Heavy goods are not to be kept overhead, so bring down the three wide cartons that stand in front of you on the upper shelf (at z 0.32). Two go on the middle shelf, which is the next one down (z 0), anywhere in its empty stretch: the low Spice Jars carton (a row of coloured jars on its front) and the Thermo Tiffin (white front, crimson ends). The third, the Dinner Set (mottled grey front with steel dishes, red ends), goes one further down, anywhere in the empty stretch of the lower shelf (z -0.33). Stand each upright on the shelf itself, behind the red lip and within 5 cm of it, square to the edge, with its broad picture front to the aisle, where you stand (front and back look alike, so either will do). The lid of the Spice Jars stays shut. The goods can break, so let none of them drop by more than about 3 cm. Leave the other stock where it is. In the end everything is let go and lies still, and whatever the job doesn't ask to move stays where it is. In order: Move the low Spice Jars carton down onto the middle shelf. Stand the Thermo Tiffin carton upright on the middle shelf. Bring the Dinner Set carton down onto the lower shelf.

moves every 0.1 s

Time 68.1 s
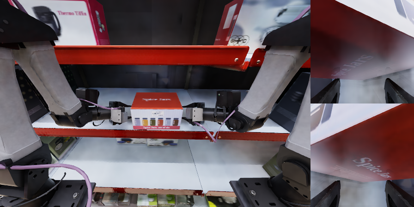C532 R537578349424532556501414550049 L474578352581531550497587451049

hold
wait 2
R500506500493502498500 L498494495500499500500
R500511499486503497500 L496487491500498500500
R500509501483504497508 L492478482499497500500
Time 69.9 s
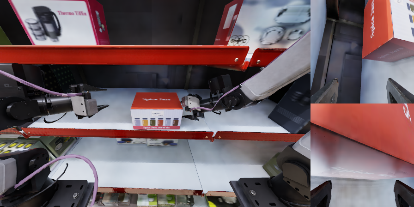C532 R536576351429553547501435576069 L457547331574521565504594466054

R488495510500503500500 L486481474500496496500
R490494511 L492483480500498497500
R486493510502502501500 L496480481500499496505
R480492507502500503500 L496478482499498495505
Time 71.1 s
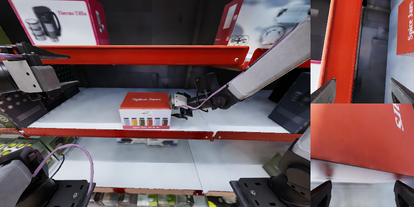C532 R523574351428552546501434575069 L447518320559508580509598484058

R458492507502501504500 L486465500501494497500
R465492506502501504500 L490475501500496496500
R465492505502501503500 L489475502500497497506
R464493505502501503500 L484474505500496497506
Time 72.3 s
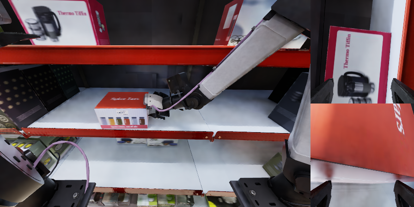C532 R495573352428552546501434575069 L429490325543503590508599493064

R457498500 L462479514500495500500
R464498500 L470487511499496499500
R464498499 L469491512499496500500
R464500499499500502500 L467490513499495501500
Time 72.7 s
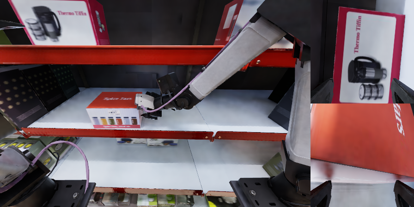C532 R486573352428551547501434575069 L420485328539503592508599494064

R457500499 L459487517500494502500
R464500498 L465493514499495501500
R465500496 L463496516499494501500
R464501496 L461495517499494502500
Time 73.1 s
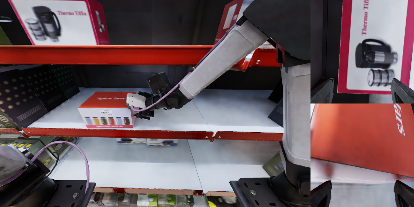C532 R478573352428552546501434575069 L410482332537503593506600494064

R457502497 L455495521499493504500
R463501496 L463497517499494502500
R463501495 L463501519499494502500
R461501495 L463504521499494503500
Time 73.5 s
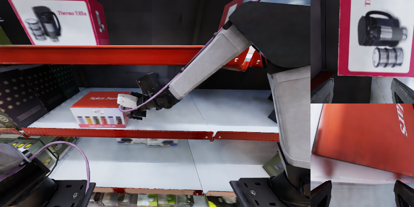C532 R469573352428552546501434575069 L399481338533504594504600494064

R457502496500500501500 L462501523499494504500
R450502493 L464503523498494503500
R448504492 L470505520498495503500
R457504493 L480504515499496503500
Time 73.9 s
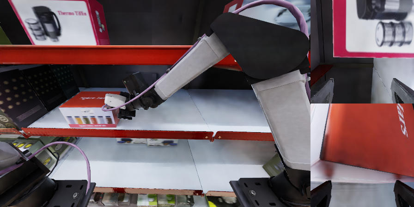C532 R456573352428552546500434575069 L389482343529506595502600493064

R459504494 L486503510499497502500
R464504495 L491503507500497501500
R466503497500500502500 L493502506
R479505500500500501500 L493503506
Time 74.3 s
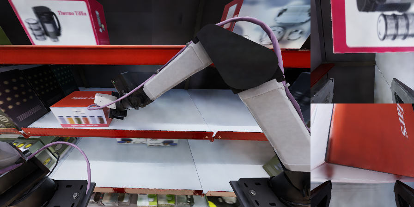C532 R448573352428552546500434575069 L388481344528506596499600494064

R492506503500501500500 L494505505498498498500
R498507505500502499500 L495506505498498497500
R498507505 L495506504498499497500
R500507504 L495505503498499497500
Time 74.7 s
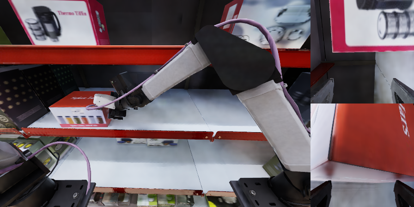C532 R448574352428552546500434575069 L387481345527506596499600494064

R502507503 L496505502
R504507502 L498503501
R507508501500502499500
R508506502
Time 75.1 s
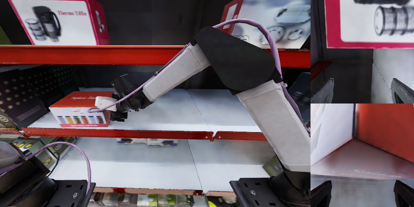C532 R449577351430555545498435576069 L386483346526507596501600492064

R505499504 L502499500
R501493505502501502500 L501498500
R498488505503501503500 L501498500
R496486504503501504500 L501498499
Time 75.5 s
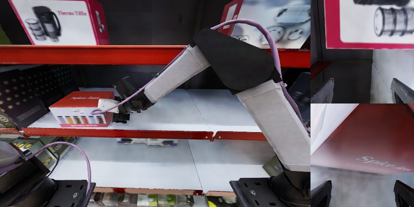C532 R451579351431557545497436577069 L387483346526507596502600492064

R496486503503501504500 L501498499
R496486503503501504500 L501498500
R496487503503501503500 L501498500
R497489503503501503500 L501498499
R498491502 L501498500
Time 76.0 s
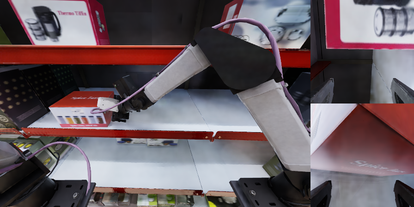C532 R451577352430554546499435576069 L387483346526507596502600492064

R499494502 L501498500
hold
hold
R501503500
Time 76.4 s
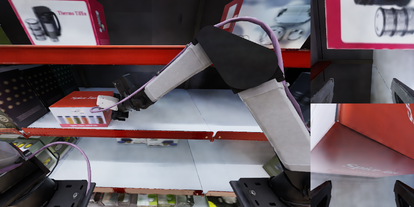C532 R450575352429553547501434575069 L387483346526507596502600492064

R501503500
R501503500
R501503500
R501503499
R500503499
R500503499
R500502500
R501502500
R508500499 L497502510501499501500
R515497498501499499500 L494504520
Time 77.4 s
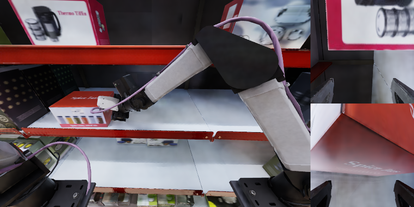C532 R451576352430553547500434575069 L387482346527507596501600493064

R524492488504499499500 L494508532501500501500
R527482482508499501500 L492514540
R520478484509499503500 L490517535499499497500
R513473481510499505500 L491517532499499497500
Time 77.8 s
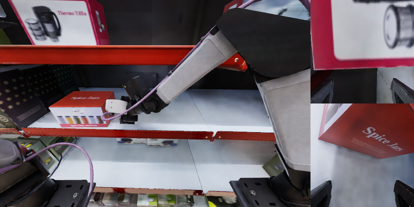C532 R462575347432554549498431572069 L389482358531505595497600495064

R507473472510498505500 L493516530499500497500
R508476463510498504500 L495516532499501497500
R507470463510498505496 L500519529498503497500
R507464468510499505500 L502518523497503497500
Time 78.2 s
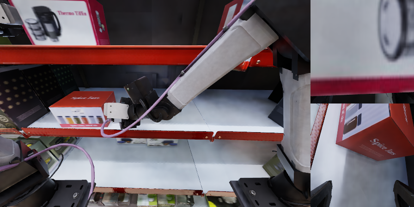C532 R465570335429549551496425566067 L391486366535506593499600494064

R509460472509500505500 L505517518497503497500
R506469483507501504500 L502513513498502498500
R507470484506500504500 L505512509497504498500
R509471484505500502500 L509512507496506497500
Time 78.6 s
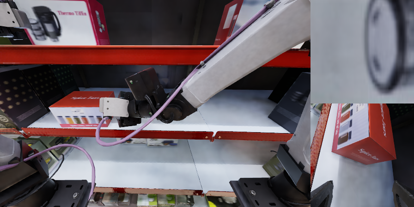C532 R468559328426541554499420560066 L393488369538506592500600493064

R513469478505499501500 L515512506495509497500
R508474482504499501500 L515511505495508497500
R509474484503499500500 L521510505495510497500
R512478486503499498500 L526509505495511497500
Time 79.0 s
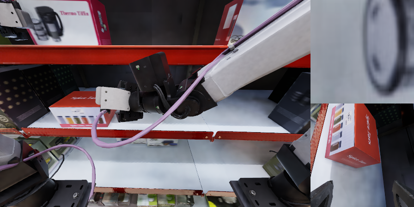C532 R470547323424535555503417556066 L396489371541509591500600491064

R516476484503499497500 L530507505495512497500
R512481486502499497500 L526507503495511497500
R513478488502498497500 L527507504495510497500
R515480490501498496500 L528507505495510496500
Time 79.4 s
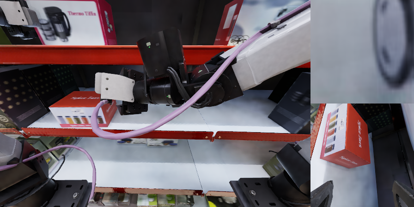C532 R474536319422532555503415553066 L402488372547511588500599488064

R517474489502498496500 L532507506495510496500
R512479490501498497500 L526507505495509497500
R513477491501498497495 L527507503495508497500
R514475493501498496495 L528506502494508497500
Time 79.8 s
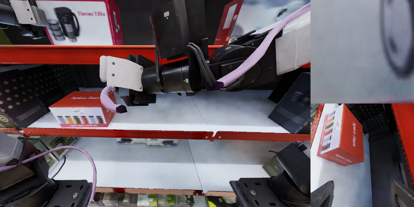C532 R480529317422531554502414552062 L409488374552513584499599485064

R517467494502497497500 L533506502494509496500
R512469495502497499500 L529505500495509496500
R514469498502497499500 L530506499494509496500
R516472499501497497500 L531505498494508496500
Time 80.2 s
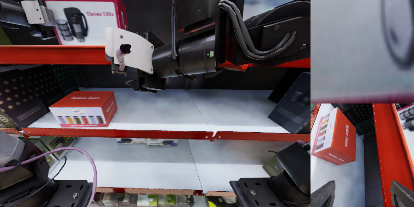C532 R485518315421529554502413549061 L416489375557515581500598482064

R521470501501497497500 L536505498493509496500
R516473500501497498500 L531505497494508496500
R518473501501496498500 L531504495494508496500
R519476502500496497500 L531503494494508496500
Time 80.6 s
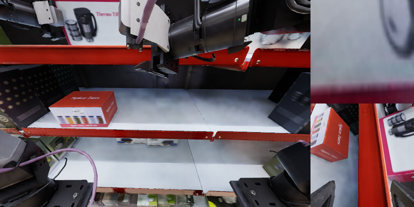C532 R492508317421527554501412547061 L424490376561517577499598478064

R524473505500496496500 L536502494494508496500
R517477502500496497500 L532501493494508496500
R518477503501496497500 L532501492494507496500
R520480506500495496500 L532501492494507495500
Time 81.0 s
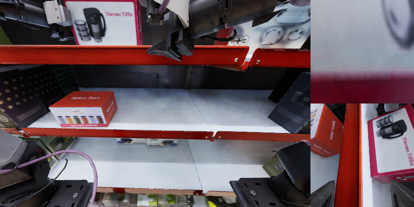C532 R499500319421526555502411545061 L431490376565519573499597476064

R525479511500495495500 L536502492493507495500
R519481507500496497500 L530502492494506496500
R517482506501495498500 L530503491494506496500
R517486510500494497500 L530504491494505496500
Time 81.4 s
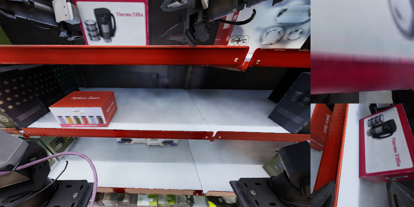C532 R507493325421526555500410543061 L440490375568521570500596472064

R521484518500495497500 L535504491494506496500
R515486513500495498500 L529504491494506496500
R511489512500494498500 L528505492494506497500
R510494517500493497500 L528506493494505497500
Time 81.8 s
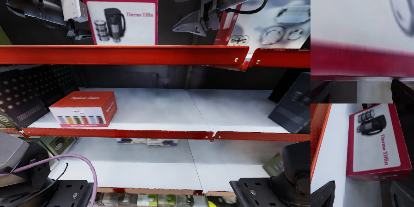C532 R516487332422525557500409541061 L448489374571522567500595469064

R515493526500495497500 L534505492494506497500
R509496520500495497500 L529505492495506497500
R506498517499494498500 L526505492495506497500
R505500516499493498500 L521505492496505498500
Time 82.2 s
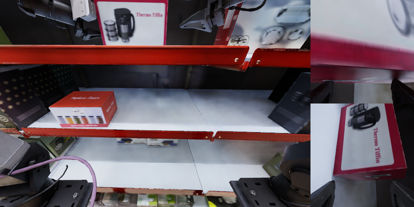C532 R521485339423525558499408539061 L455490373574523563500594466064

R507499520499494499500 L522505493496505498500
R507500520499495499500 L522505492496505498500
R501501511499495499500 L517505493496505498500
R499500508499495500500 L510505494497503499500
